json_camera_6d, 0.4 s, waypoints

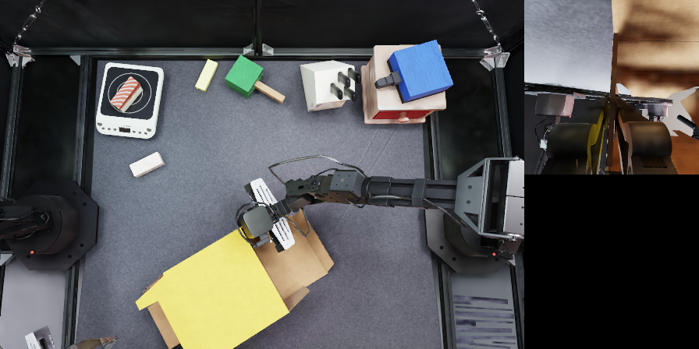R -54 123 779, -74 44 51, 47 88 -8, 3. L -263 290 622, 62 -21 75, -45 -88 13, 0. Camera 857, 0 -14 -99
{"right": {"position": [-0.054, 0.123, 0.779], "rotation": [0.488, -0.183, 0.854, 0.468, 0.880, -0.079], "gripper": 0.003}, "left": {"position": [-0.263, 0.290, 0.622], "rotation": [-0.640, 0.419, 0.644, -0.450, -0.884, 0.127], "gripper": 0.000}}

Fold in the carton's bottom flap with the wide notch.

{"right": {"position": [-0.055, 0.121, 0.784], "rotation": [0.508, -0.184, 0.842, 0.464, 0.882, -0.087], "gripper": 0.000}, "left": {"position": [-0.249, 0.268, 0.634], "rotation": [-0.602, 0.433, 0.671, -0.473, -0.870, 0.136], "gripper": 0.000}}
